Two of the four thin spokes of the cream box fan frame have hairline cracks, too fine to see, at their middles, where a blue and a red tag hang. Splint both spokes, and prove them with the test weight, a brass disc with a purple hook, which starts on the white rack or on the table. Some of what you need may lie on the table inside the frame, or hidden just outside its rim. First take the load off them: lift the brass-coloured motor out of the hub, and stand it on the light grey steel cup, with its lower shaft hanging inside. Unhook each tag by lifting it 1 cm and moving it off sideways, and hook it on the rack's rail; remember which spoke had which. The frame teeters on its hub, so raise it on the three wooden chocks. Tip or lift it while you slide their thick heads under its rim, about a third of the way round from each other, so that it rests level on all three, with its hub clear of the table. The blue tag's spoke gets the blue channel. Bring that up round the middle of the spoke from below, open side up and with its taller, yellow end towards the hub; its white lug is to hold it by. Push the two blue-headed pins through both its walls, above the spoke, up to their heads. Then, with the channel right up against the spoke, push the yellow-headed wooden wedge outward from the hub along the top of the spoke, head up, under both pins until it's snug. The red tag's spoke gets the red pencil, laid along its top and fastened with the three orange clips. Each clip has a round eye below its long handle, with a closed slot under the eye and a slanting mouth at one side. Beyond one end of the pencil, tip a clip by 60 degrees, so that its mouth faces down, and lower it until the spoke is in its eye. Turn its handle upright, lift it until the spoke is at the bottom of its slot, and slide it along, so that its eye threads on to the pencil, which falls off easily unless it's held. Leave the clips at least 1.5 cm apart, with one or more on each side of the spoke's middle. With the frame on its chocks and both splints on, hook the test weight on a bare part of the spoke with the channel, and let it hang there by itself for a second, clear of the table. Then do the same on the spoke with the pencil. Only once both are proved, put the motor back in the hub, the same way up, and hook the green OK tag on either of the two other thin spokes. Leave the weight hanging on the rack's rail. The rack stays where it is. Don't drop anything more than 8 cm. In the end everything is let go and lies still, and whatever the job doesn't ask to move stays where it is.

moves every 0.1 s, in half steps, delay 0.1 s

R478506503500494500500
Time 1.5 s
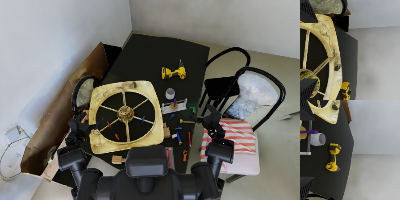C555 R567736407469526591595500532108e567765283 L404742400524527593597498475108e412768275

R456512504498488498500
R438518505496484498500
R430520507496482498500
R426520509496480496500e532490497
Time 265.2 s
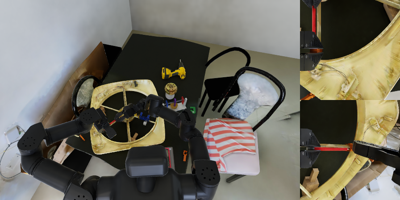C555 R430775402427567490445450566006e542717354 L412773382485597519423501436008e368680315

L492498506481500485493
L492498506481500485493
L494498506481498485493
L494498506481498485493
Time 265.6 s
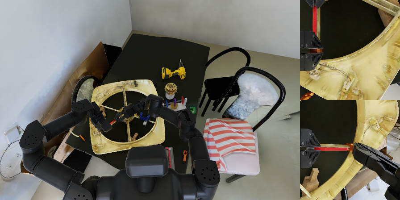C555 R430775402427567490444450566006e542717354 L411773383497600504423501436008e369681318

L492500506481500485493e513518525
L492500506481500483493e515522527
L494500508481498483493
L494498506481498485493
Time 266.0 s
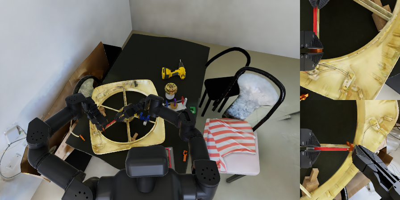C555 R430775402427567490444450566006e542717354 L410772383509599490423501436008e373684324

L494498506481500485493
L494498506481500485493
L494500506490498492493
L496502504
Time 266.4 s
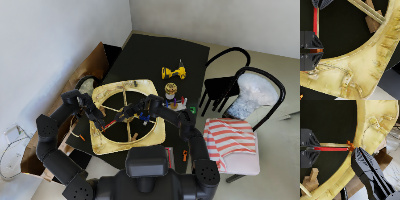C555 R430775402427567489444450566006e542717354 L410771384519596478424500435008e377687329

hold
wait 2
L498502498498500500493
L498500498
L500496500
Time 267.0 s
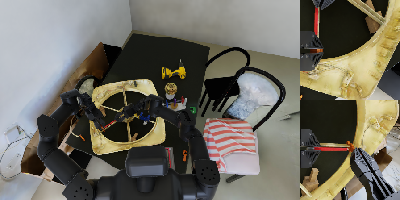C555 R430775402427567489444450566006e542717354 L409771384519596478424500435008e377687330

L502494500
L502494500
L502492500
L502492500
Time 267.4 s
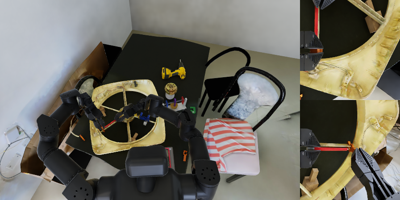C555 R430775402427567489444450566006e542717354 L409771384519596478424500435008e377687330

L502494502
hold
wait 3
R502500500498498500494
R502500498498496500494
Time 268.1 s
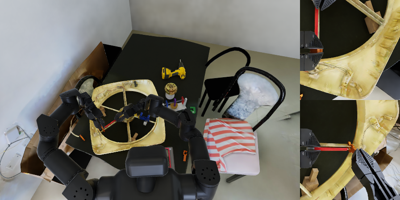C555 R430775402427567489444450566006e542717354 L410770384519596478424500435008e378687330

hold
hold
hold
hold
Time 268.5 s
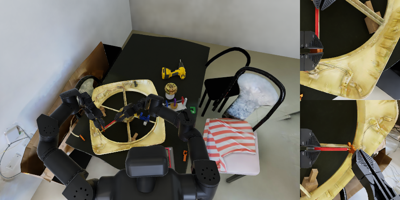C555 R430775402427567488443450566006e541717353 L410770384519596478424500435008e378687330

L502500502
L506498504
L510498508
L510500508
L508500508
L510500508
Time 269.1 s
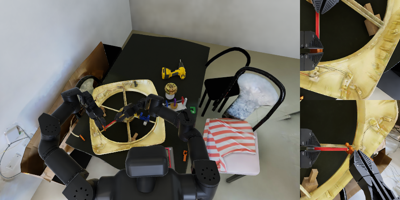C555 R430775401427567488443450566006e541717353 L412769386519596477424500435008e379687332

L512502509
L510502506
L510500508
L510500510
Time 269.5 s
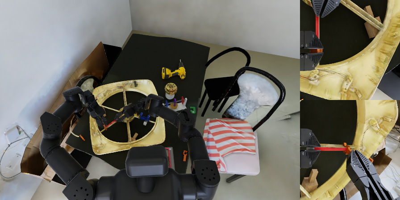C555 R430775401427567488443450566006e541717353 L413769387519596478424500435008e381687333

L510500508
L510502506
L510502508
L510502506
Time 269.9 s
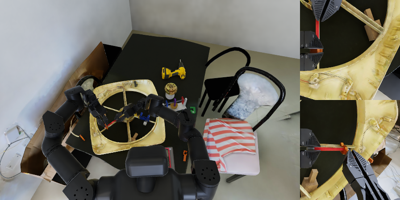C555 R430775401427567488443450566006e541717353 L415769389519596478424500435008e382687334

L510502506
L510502508
L510502508
L510502506
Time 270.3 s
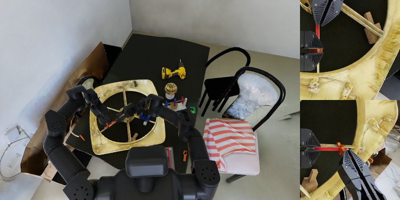C555 R430775401427567488443450566006e541717353 L417769391519596478424500435008e384688336

L510502506
L508502506
L508502506
L510502508
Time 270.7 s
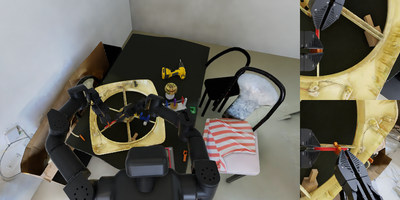C555 R430775401427567488443450566006e541717353 L419769392519596478424500435008e386688338

L510502506
L508502506
L510502508
L510502506
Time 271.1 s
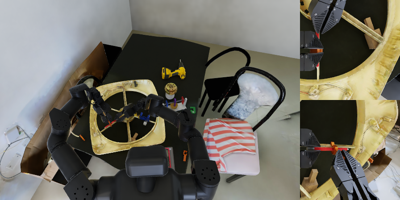C555 R430775401427567488443450566006e541717353 L421769394519596478424500435008e388688339

L508502506
L510502508
L510502506
L508502506
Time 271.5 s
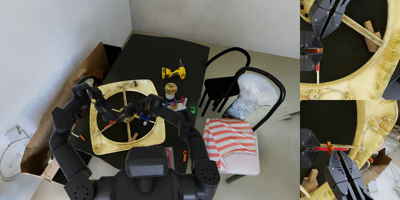C555 R430775401427567488443450566006e541717353 L423769395519596478424500435008e390689341

L510502506
L510502506
L504502502
hold
